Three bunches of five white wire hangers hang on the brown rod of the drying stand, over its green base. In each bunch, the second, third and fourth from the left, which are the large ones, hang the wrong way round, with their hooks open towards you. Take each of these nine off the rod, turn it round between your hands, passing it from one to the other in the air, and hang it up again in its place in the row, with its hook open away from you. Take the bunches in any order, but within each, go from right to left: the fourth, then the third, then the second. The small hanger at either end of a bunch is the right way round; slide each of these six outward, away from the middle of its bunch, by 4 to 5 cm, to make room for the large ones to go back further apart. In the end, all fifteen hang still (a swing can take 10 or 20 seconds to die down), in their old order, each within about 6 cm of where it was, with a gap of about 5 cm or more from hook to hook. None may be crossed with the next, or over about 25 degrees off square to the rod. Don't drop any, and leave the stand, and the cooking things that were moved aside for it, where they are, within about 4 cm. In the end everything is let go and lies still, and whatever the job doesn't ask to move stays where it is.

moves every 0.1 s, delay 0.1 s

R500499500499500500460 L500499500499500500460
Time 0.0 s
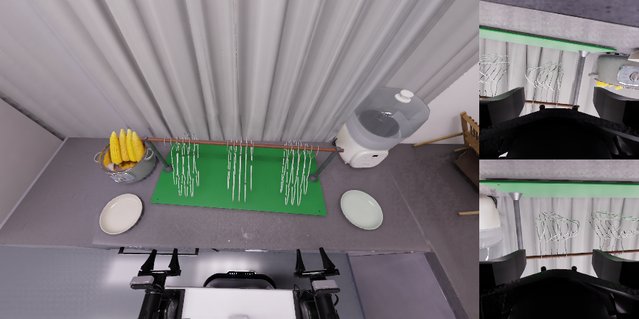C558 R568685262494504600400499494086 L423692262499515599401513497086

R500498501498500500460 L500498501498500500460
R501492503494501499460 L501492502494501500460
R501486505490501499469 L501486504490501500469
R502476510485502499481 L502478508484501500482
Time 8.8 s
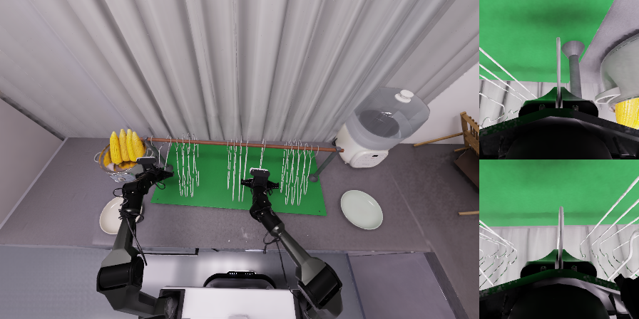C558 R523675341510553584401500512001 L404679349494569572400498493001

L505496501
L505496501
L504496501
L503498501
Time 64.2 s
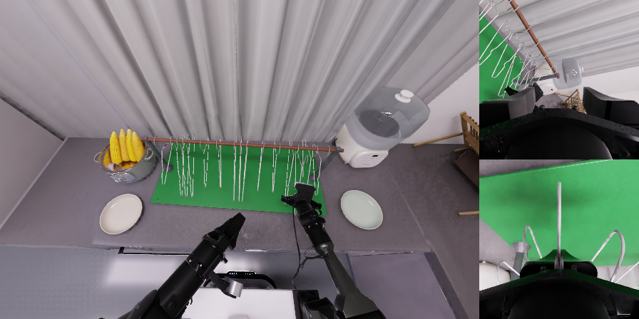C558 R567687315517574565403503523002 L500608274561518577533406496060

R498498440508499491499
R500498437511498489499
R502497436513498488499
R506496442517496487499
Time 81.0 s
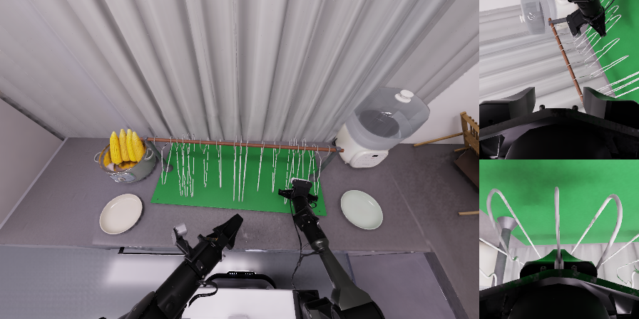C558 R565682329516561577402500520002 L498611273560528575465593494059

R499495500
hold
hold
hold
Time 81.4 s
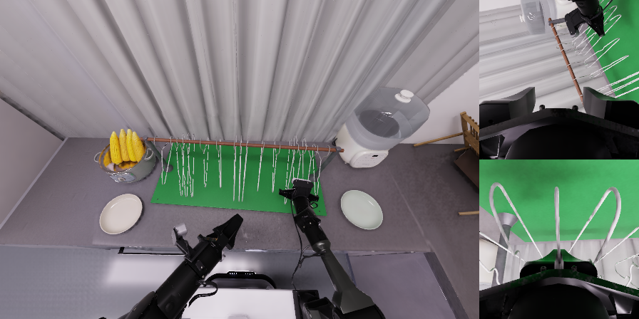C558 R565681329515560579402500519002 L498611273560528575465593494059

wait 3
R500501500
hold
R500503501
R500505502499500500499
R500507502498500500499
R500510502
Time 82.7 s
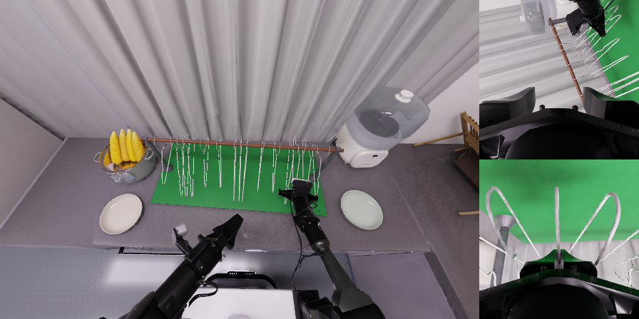C558 R565682329515560578402500519003 L498611273560528575465593494059

R501506501498501499508
R501506501
R501505501
R501502500
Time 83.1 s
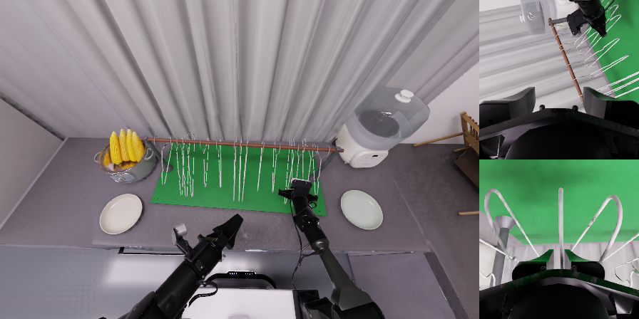C558 R565683329515561578402500519013 L498611273560528575465593494059

R501498499
R500496498
R499490495
R498485493
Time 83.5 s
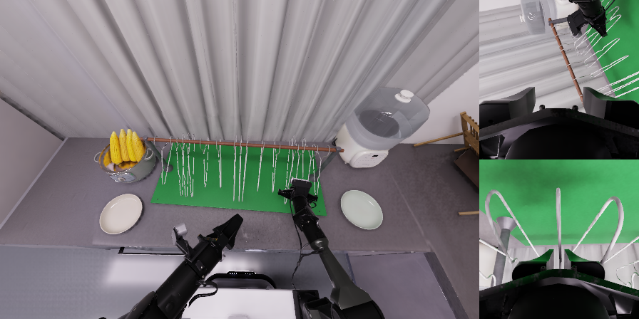C558 R565683329516562577402501520013 L498611273560528575465593494059

R498475488
R499467484502499499500
R508461482504499495508
R516459481505499492508
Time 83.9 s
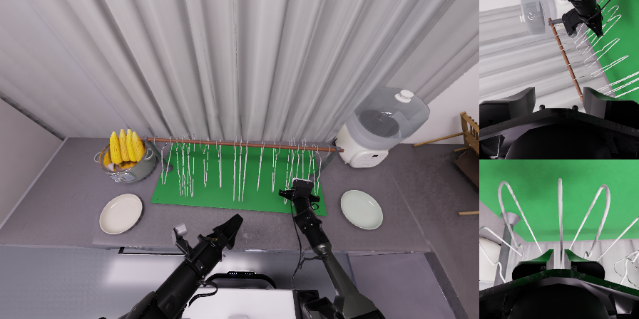C558 R565675325517561578402502520016 L498611273560528575465593494060

R521460481506500490505
R524461481506501489500
R519467483505502490500
R514472486504502491500
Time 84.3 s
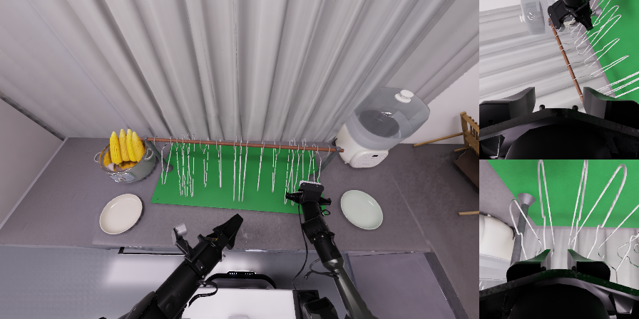C558 R570664319522555581402509520021 L498611273560528575465593494060

R499488496501501496500
R487502504499499501500
R476509510498499505500
R472513514498500507500
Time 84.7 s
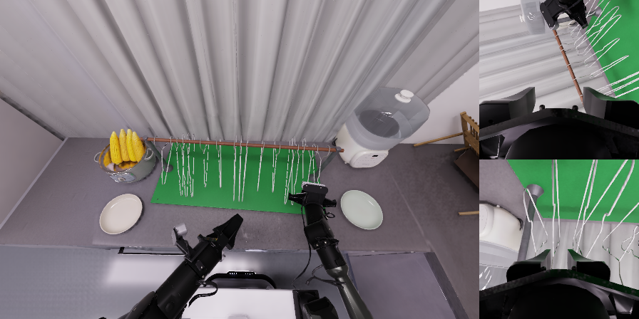C558 R570659318524553582403512521021 L498611273560528575465593494060

R469513515498501509500
R467512514499501509500
R473517513497502507500
R480523512495503505500
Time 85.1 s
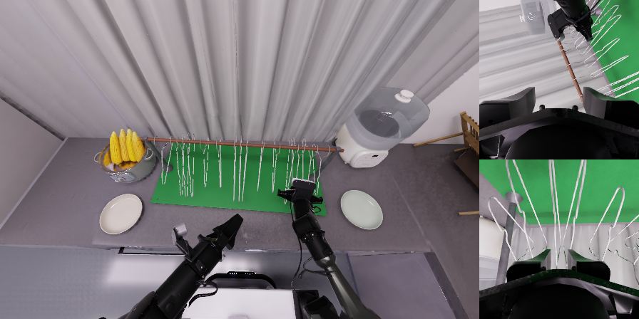C558 R559663322519556580402502522021 L498611273560528575465593494060

R491527513496502502500
R498529513497502501500
R501527513
R503526512
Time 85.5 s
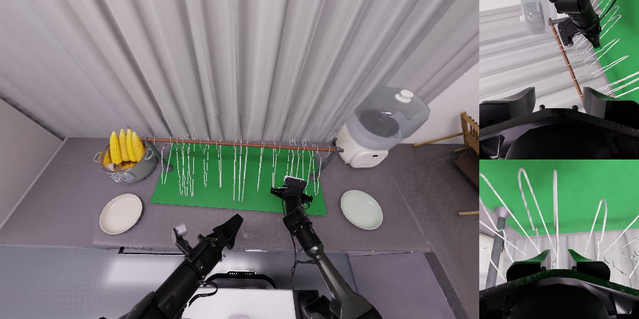C558 R554672326519561577403499524021 L498611273560528575465593494060

R505523511
R505519509
R505514506
R504510504
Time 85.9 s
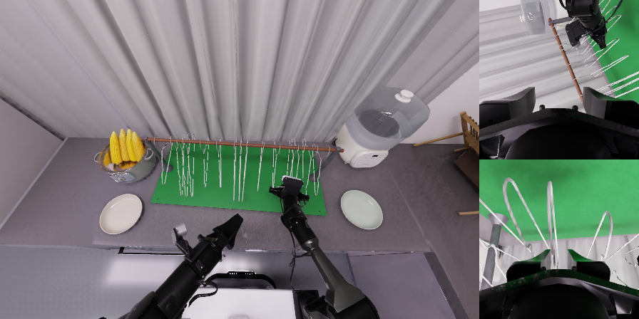C558 R555678329519561577403499524021 L498611273560528575465593494060

R504507502
R504505501
R505504500
R505503499
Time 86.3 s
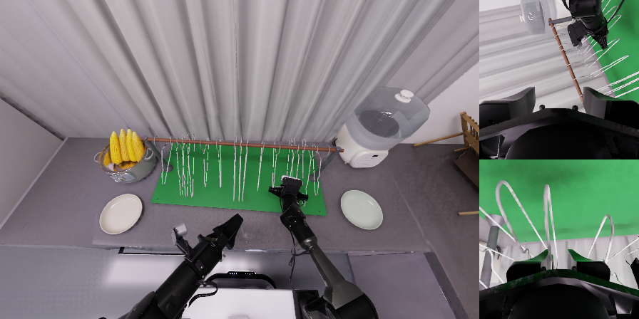C558 R555679330518560578403498524021 L498611273560528575465593494060

R505503499
R505503499
R504502499
R503501500
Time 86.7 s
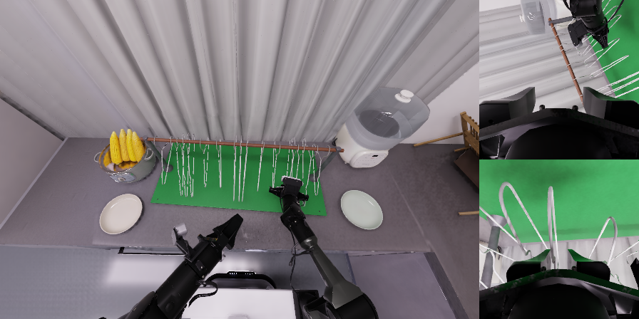C558 R556680330519561577403500524021 L498611273560528575465593494060

hold
hold
hold
hold
R500499499500500500479
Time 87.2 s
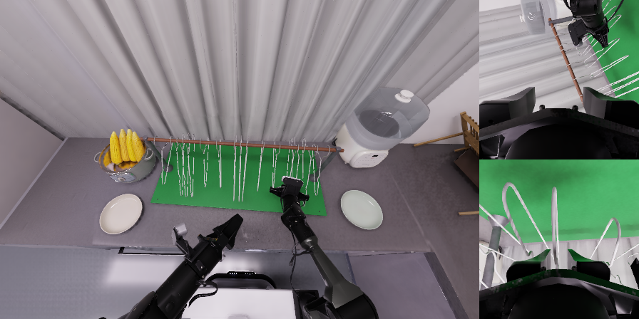C558 R556680330519560577403500524021 L498611273560528575465593494060

R500499499500500500479
R500499500500500500492
hold
hold
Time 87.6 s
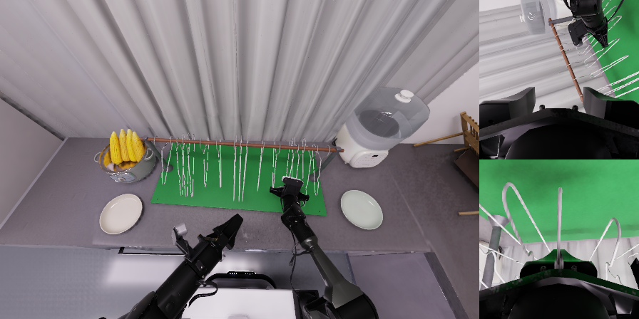C558 R556680330519560577403500524002 L498611273560528575465593494060

hold
R498495501501499501499
R496489502502498501499
R496484503
R496478503
R496472505500498501499
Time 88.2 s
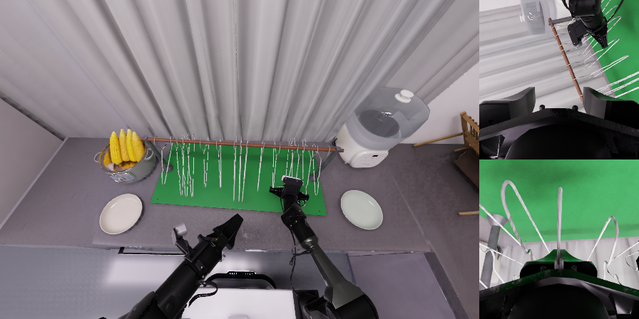C558 R555679330518561578403499523002 L498611273560528575465593494060

R497469507499498501499
R496469509498498502499
R495473511497497502499
R495481512496497502499
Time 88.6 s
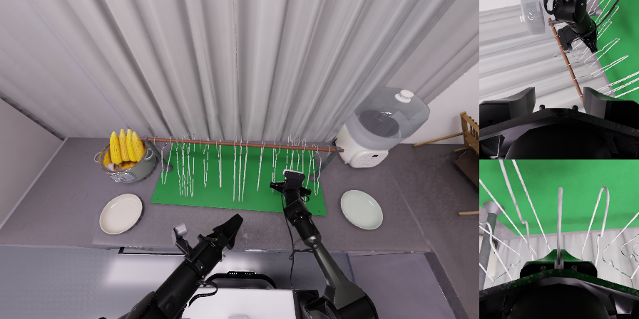C558 R554669333516562577402498521002 L498611273560528575465593494060

R496485513496497502499
R497498514495498502499
R499509516494498502499
R499520511496499502499
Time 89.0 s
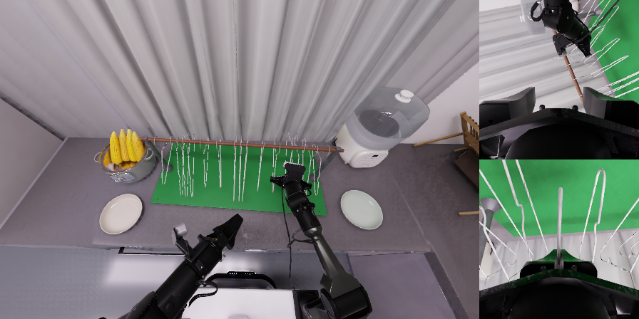C558 R554668336514567573402499520002 L498611273560528575465593494060

R498526506
R495526499
R494525496503500502499
R492520490505499502499
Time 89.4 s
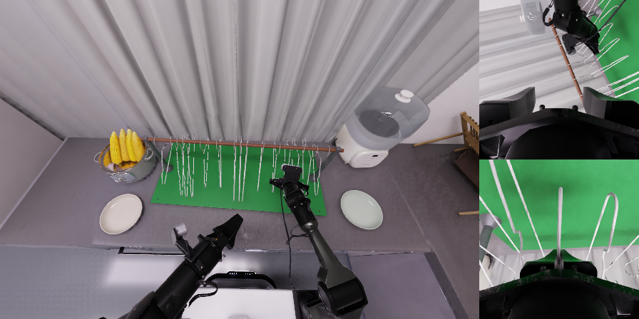C558 R555681336515572567402501521002 L498611273560528575465593494060

R490513486506499502499
R488506479507499501499
R488503474506499501499
R489499465506499499499
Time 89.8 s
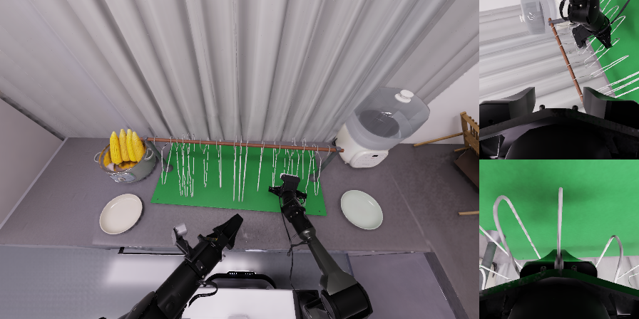C558 R554687328517570569402501522002 L498611273560528575465593494060

R491497458505499498499
R495493448506497495499
R500492442506495493499
R505489436508493490499
